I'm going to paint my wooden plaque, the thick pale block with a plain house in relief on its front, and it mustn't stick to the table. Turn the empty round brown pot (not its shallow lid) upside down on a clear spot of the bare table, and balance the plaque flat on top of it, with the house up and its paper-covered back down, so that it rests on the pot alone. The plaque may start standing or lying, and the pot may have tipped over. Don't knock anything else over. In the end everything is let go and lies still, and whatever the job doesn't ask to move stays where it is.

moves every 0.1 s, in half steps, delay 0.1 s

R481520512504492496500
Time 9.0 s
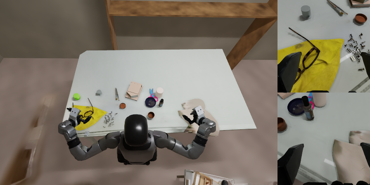C559 R589728342461560569588502548081e583719278 L420731338540558571589495455082e427723276

R465542524509486491500
R453552530510480488500
R443554529507478487495
R436552528507476487495e494520496
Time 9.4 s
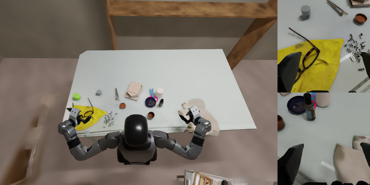C559 R584735345459559570584496553081e582724278 L420731338540558571589495455082e427723276

R432548525507476487500e495518498
R426542521505472488500
R422538519504472489500
R423536516504472489500
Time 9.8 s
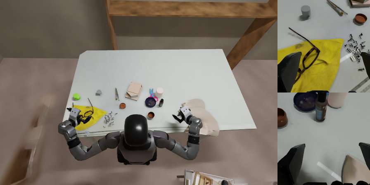C559 R573743350453559566576488564077e582727278 L420731338540558571589495455082e427723276

R420534511502470490495
R419532507498468492495
R430526504498470492500
R428524500495466494500
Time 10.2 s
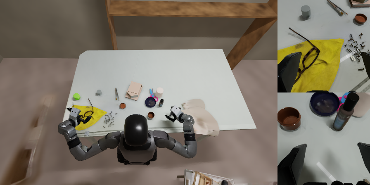C559 R559748352445561557563485577073e582729281 L420731338540558571589495455082e427723276

R429522497494466496500
R445516496494472496500
R451516491493474499500
R454514489492472502500
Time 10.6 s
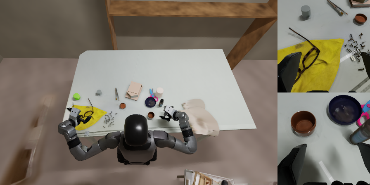C559 R548752352437565543546486587073e584727287 L420731338540558571589495455082e427723276

R457512490492472502500
R474508493494482501500
R479508490492482502500
R479506490491480504500
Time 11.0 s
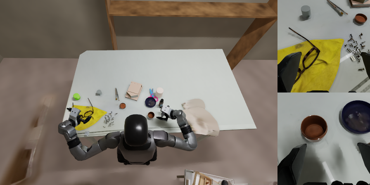C559 R543753351433566534536489593073e585726291 L420731338540558571589495455082e427723276

R478506491493480504500
R482506491493482504500
R487504493495488503500
R490504494495486503500
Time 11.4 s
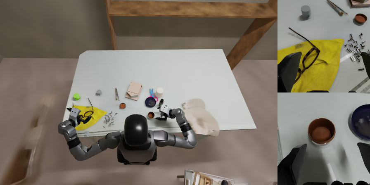C559 R540754349428565523526494596073e585726295 L420731338540558571589495455082e427723276

R490506494493482504500
R489506492494478505500
R494510492493480504500
R496508493495486503500
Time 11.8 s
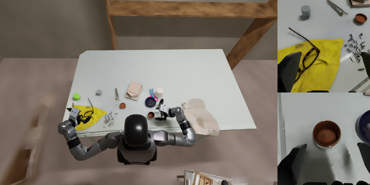C559 R538755348424564514517499599073e585727297 L420731338540558571589495455082e427723276

R498504496498494501500
hold
hold
R499496503
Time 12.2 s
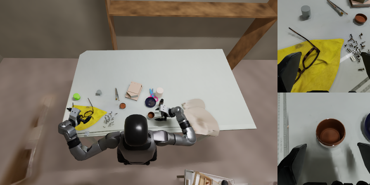C559 R538756347423563510514502599073e585727298 L420731338540558571589495455082e427723276

R499496503
R499496503
R498496501
hold
hold
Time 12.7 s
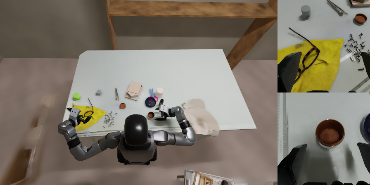C559 R538756348423563510513500599073e585727298 L420731338540558571589495455082e427723276

hold
hold
R480518501
R461536502499504498500
R450548503
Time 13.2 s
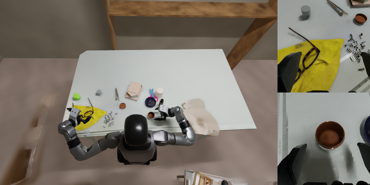C559 R534757348423563511513499599073e584729299 L420731338540558571589495455082e427723275

R451550500 Le504484489
R466538499497502499494 Le504480487
R480526496496500500494 L503494501
R492514497497500499466 L502492504
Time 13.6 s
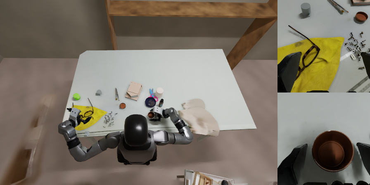C559 R528763348423563511514500599068e583733302 L420731338540558571589495454082e427721274

R496508497497500499469
R499506498499502498481
R499506498499500498488
R499506498497500499488
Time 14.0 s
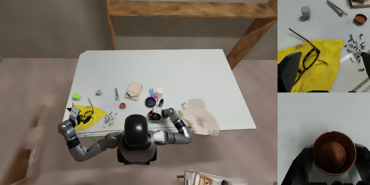C559 R527764349423563511514500599050e582733302 L420731338540558571589496454082e427721274

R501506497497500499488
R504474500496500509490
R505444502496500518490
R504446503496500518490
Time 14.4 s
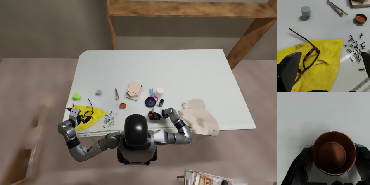C559 R528762349422562510514501599050e583733302 L420731338540558571589495454082e428721274

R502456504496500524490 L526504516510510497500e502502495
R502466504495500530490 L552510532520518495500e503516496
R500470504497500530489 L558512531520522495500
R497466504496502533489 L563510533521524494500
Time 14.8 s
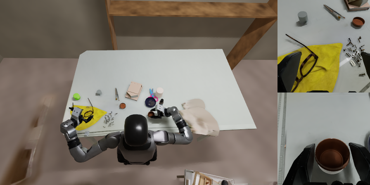C559 R528756349415552509515507599044e582733302 L424732341544552573586497450082e428722274

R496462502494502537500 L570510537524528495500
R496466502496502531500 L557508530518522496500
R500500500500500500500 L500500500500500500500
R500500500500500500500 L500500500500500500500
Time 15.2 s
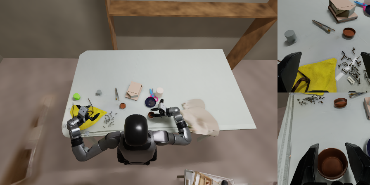C559 R528752350408537509515513598037e581736301 L433732347554542573579502439082e428727275

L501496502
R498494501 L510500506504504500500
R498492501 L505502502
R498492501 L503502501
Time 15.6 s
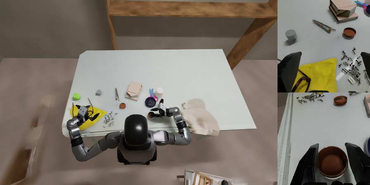C559 R528753350408539509515513598037e581736301 L433732347554542573580502440082e428727275

R498492501
R498496501503500501535
R497502499503498496535
R497514499505498488522
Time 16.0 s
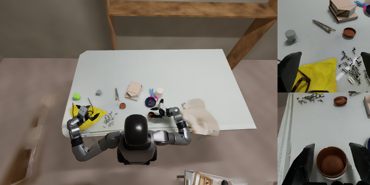C559 R528753350408538509515513598058e581736301 L433732347554542573580502440082e428727275

R497524499506498481505
R496538497508498471500
R496544497508498467500
R496536497507498474500
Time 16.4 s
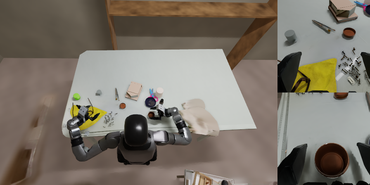C559 R527757349412547510516508598071e582736301 L433732347554542573579502439082e428727275

R497532499506498477500
R499528498505498479500
R499524498504498482500
R502518499502498486495
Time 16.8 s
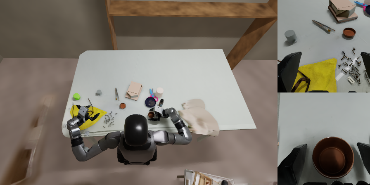C559 R527762349420559511515503599071e582735302 L433732347554542573579502439082e428727275

R500514500503498487495
R502510499503498492465
R502506499502500495467
R503504501501500497480
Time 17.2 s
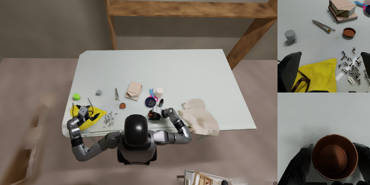C559 R527764349422562511515502599052e582735303 L433732347554542573579502439082e428727275

R503504501501500497487
R503504501501500497487
R503502501501500497487
R502490499
R502478499
